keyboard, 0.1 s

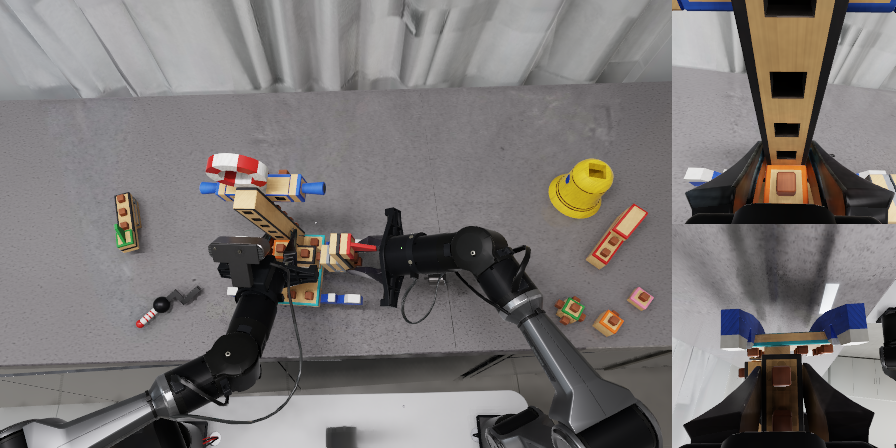R 15 735 276, -74 65 15, -8 13 -99, 31. L -102 705 308, 18 35 92, 97 -19 -12, 31. Camera 888, -2 91 42, 100 2 0

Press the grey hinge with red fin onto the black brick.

R> x31 L> x31
